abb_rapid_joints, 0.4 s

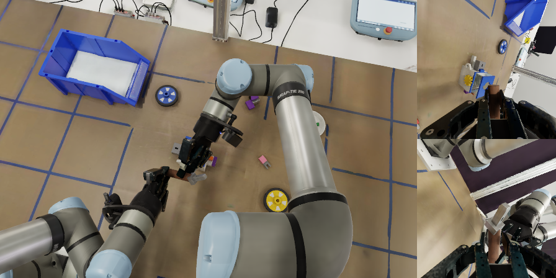R joints 102 -52 70 -35 -63 118, 374 -30 238, -93 27 -24, -12 40 91, 35. L joints -133 -94 -138 7 119 -133, 369 26 219, 78 -7 -62, 61 26 75, 22. Camera 256 -122 972, 30 7 -95, 22 -98 0
T_ROB_R: MoveAbsJ [102.0,-52.1,70.4,-35.1,-63.0,117.9], vmax, fine, tool0;
T_ROB_R: g_MoveTo 35.2;
T_ROB_L: MoveAbsJ [-133.1,-93.6,-138.0,6.8,119.4,-133.1], vmax, fine, tool0;
T_ROB_L: g_MoveTo 22.1;

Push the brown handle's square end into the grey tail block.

T_ROB_R: MoveAbsJ [102.3,-52.8,71.8,-35.8,-62.7,118.0], vmax, fine, tool0;
T_ROB_R: g_MoveTo 32.2;
T_ROB_L: g_MoveTo 0.0;
